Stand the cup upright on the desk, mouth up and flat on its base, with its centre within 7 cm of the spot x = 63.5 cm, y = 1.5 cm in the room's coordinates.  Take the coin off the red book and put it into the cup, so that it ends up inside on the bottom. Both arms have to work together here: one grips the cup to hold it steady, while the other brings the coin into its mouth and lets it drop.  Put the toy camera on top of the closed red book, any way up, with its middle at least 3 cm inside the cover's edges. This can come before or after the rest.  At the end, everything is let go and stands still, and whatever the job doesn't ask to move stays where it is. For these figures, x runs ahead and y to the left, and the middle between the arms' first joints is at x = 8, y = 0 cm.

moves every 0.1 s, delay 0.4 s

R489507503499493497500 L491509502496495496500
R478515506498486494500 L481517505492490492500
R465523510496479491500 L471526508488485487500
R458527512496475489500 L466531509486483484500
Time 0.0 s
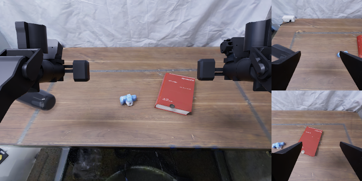C547 R572592358500563577600500500087 L445592358499564577600501500087

R455529512496473488500 L463534509484481483500
R456530512496473488500 L463534509484481483500
R456529512495473488496 L463534509484481483500
R456528512496473488500 L462534509484480483500
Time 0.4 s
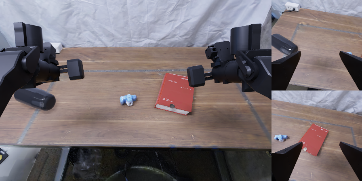C547 R559600361488567573596489526086 L435602360496575566597488519087

R456529512496473488500 L462533509485480483500
R456529512496473487500 L463533509485480483500
R456528512496473488500 L463533509485481483500
R456528512496473488500 L463534509484481483500
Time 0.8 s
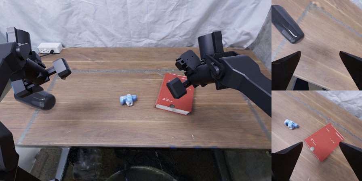C547 R543611365475574563580479556082 L422614364499587549586476545087

R457529512496473488500 L467530508486482484500
R457529512496473488500 L471527507487484486500
R456529511495473488495 L478519505491488490500
R456528511496473488495 L484514504493491493500
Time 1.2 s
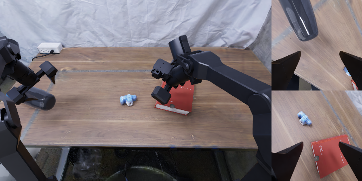C547 R526623370468582547548472583082 L407628367509595529563472572087

R462526510496476489500 L493507502497496496500
R466523509497479490500 L498502500
R476517507498485493500
R482512505498488495500
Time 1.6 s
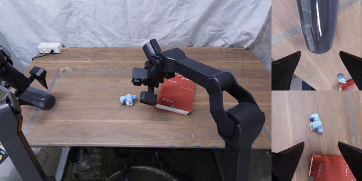C547 R506637375468591527504473596076 L395638370521596516541476588087

R491506503499494497500
R497501501
hold
hold
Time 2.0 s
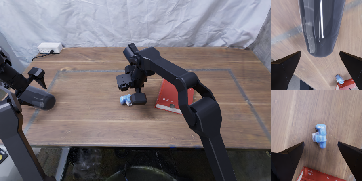C547 R495644378473595516478478595077 L395639370523596515539477589087

hold
hold
R501512504499500500494 L509507500497501497500
R503524508498501500494 L518514501495503494500
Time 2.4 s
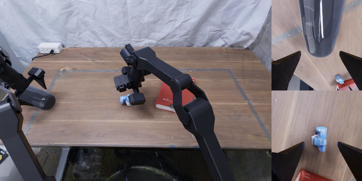C547 R494645378473595515476478595077 L395639370523596515539477589087

R502529506498500499500 L517521502494502493500
R499527503497500498500 L510524503494501494500
R497520502 L504521503495500497500
R497515501498500499500 L502516502496500498500
R499507501499500499460 L501511503
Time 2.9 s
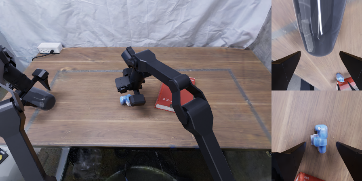C547 R495652380474596514477480595072 L400643370529595509541479589087

R500502500500500500460 L500509502498500499500
R500499500500500500468 L500505500
R499500500500500500483 L500502499
R499499500500500500483 L500500500500500500474
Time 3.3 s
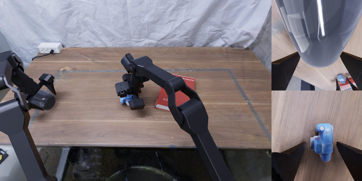C547 R494658380475596511476483596064 L401650371532595505540482590087

R500500500500500500483 L499500500500500500474
L499500500500500500481
L500501500500500500483
L500501500500500500483
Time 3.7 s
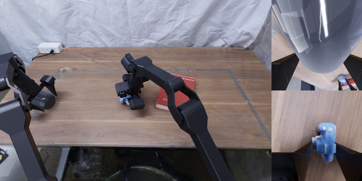C547 R494659380476596511476483596041 L402652371533594503540483590084

L500500500500500500483
hold
hold
hold
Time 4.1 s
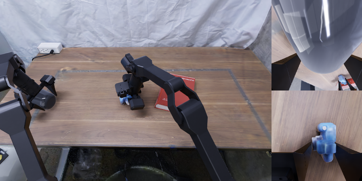C547 R494659380476596511476483596041 L402652372533594503540483590079

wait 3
R501487500503500502490 L502488500504500502490
R501473500505500503490 L504475501507501503490
R512466502506510504490 L523480508515507507490
R525466504505519504490 L541491513520513510490
R536481505501527503490 L554502517523516512490
R540492506499530501490 L555504518523517512490
R541499506497531501490 L556505517523517512490
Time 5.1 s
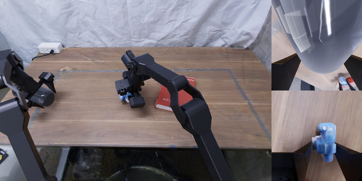C547 R494652380473595516478478595041 L403646372529595510542478588079

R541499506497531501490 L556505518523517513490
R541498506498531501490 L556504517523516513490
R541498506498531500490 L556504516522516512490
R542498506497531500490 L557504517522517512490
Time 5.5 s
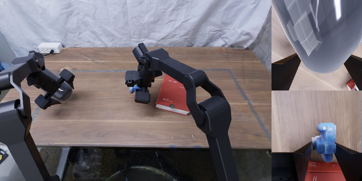C547 R508644383478594526514476596041 L424646378520592533564462567079

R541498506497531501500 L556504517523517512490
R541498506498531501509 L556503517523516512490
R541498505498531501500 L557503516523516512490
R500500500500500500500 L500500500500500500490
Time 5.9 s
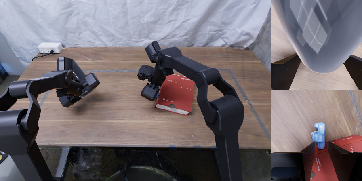C547 R525644385490595531553479582021 L447648384516581556583458536079

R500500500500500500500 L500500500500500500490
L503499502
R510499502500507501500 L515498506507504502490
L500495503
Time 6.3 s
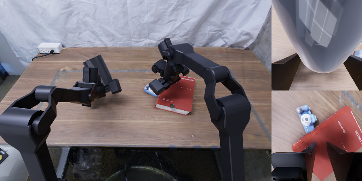C547 R540643388502595530581481556023 L468649390520565574594466505079

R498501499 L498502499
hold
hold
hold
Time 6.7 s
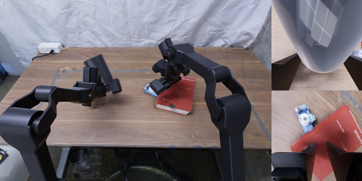C547 R539643388501595530580482557023 L467650390520565574594465505079

hold
R491502504500496503511
R483503509501491507511
R472505516502485513520
R466507520502482516515
R468506519502483515518
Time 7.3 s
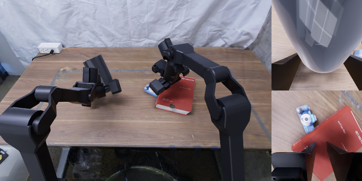C547 R539643388500595530580482557026 L467650390520565574594465505079

R473505515502486512509
R480504511501490509511
R485503509501492507500
R492501505501496504500
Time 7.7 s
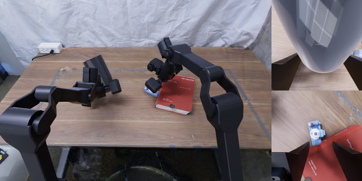C547 R527645395474592529567495574056 L467650390520565574593465505079

R498501501
hold
hold
hold
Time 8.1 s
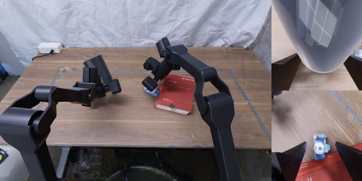C547 R521647398463589527560500580067 L467650390520565574593465505079

hold
R496512502499499500494
R492524505500497500494
R491529505
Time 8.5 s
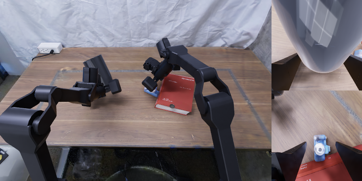C547 R520647398462588527559500581067 L467650390520565574593465505079

R492527504
R495521504
R496515503
R498507502500500499460
R500502501500500499460
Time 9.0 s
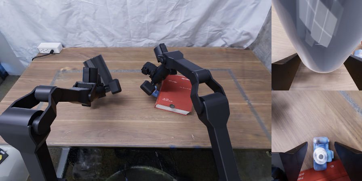C547 R518655400462588526557500582062 L467650390520565574593465505079

R500500500500500500473
R499500500500500500483
R500501500500500500484
R500499501500500500484
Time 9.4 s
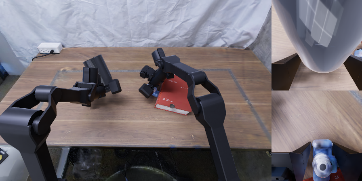C547 R517660401462589526557500582036 L467650390520565574593465505079

hold
hold
hold
hold
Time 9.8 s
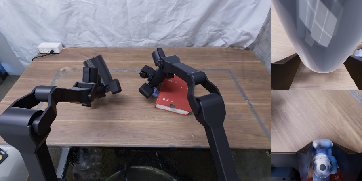C547 R517660401462589526557500582036 L467650390520565574593465505079

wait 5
R501487500501500501490
R500473499
R509459497502506501490 L512500504505503503490
R518453495501512500490 L525501507510507506490
R534459489499521499490 L541503511516511509490
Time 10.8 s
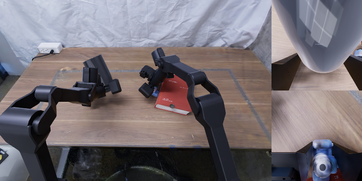C547 R517659401462589526557500582036 L467650390520565574593465505079

R544464485498528499490 L550504513519514511490
R548482488498531500490 L554505515521515512490
R545494493498531500490 L554504515521515512490
R542511500499530500490 L549504514519514511490
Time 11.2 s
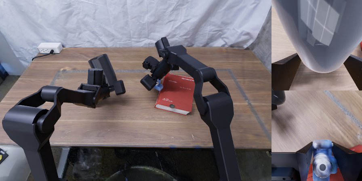C547 R521644399465588532566499575036 L474650392522558578595469496079

R539520505500530500490 L544506512517512510490
R529526506501523501490 L527512508511508506490
R520526504501516501490 L512518504505504503490
R510522501500508500490 L503516501
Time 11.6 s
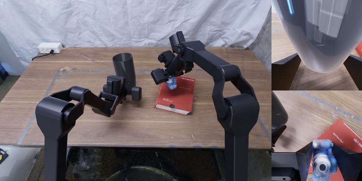C547 R540637396481589541591500542036 L495652398532539586595489469079

R503518500500503500490 L500513501
R501512500 L500509501
R500510501 L500507500
R500505500 L500503500
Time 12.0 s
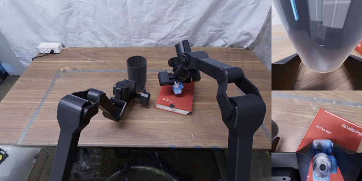C547 R550646397493589546599500515036 L505657401538530587591501459079

hold
hold
hold
hold
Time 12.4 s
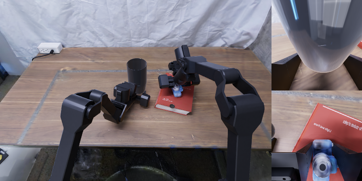C547 R551651397494588546599500513036 L505660401539530587591501459079

hold
R500500500499500500524
R500500500500500500524
R499500500500500500519
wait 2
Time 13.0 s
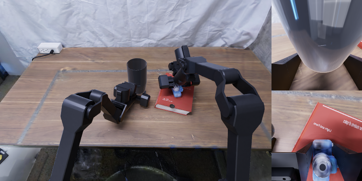C547 R551651397494589546599500513038 L505660401539530587591501459078

hold
hold
hold
hold
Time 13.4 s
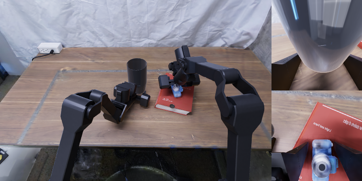C547 R551651397494589546599500513059 L505660401539530587591501459078

R500488496
R502475492
R502463481499501500500
R502459472499503501500
R503459460497505501500
R504460453496506502500
R504461448495506502500
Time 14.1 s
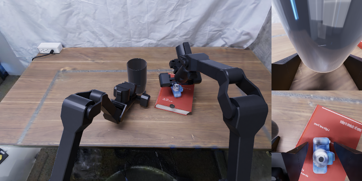C547 R551645395494589545599500513059 L505660401539530587591501459078

R503461448495507502500
R502465446493509502493
R500468444491511502493
R494501465485514502494
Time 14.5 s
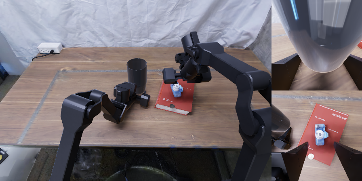C547 R553626377495591541600503505059 L505660401539530587591501459078

R488534488481515502500
R486555509481513501500
R485556519484511501500
R488550522488508501495
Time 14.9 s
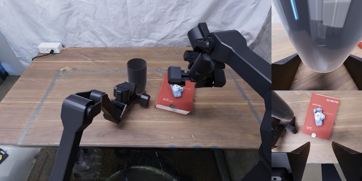C547 R552615357498595530599505490048 L505660401539530587591501459078

R489544520490506501500
R492531515493504500500
R494522512496503500500
R497511506
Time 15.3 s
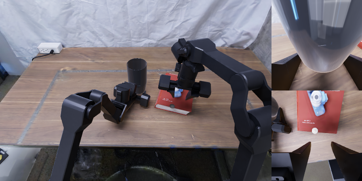C547 R547638362500600506596502472044 L505660401539530587591501459078

R499504501
hold
hold
hold
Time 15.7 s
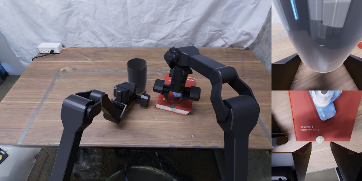C547 R544647367500600500595500469042 L505660401539530587591501459078

hold
R499502500
R499503500
R500504499
R500505499
R500503499
